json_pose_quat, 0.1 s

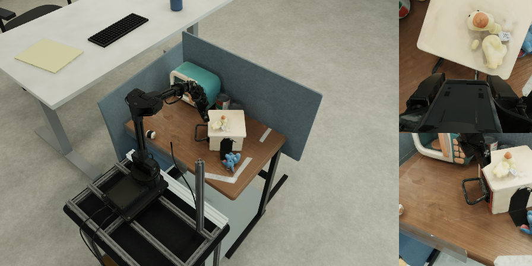R 309 -1 142, 15 -17 -97, -50 -86 8, 50. Camera -397 -598 1041, 51 45 -73, 65 -76 0
{"arm": {"position": [0.309, -0.001, 0.142], "rotation": [0.066, 0.961, -0.252, 0.094], "gripper": 0.050}}

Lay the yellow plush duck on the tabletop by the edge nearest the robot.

{"arm": {"position": [0.314, -0.025, 0.157], "rotation": [0.037, 0.974, -0.215, 0.060]}}
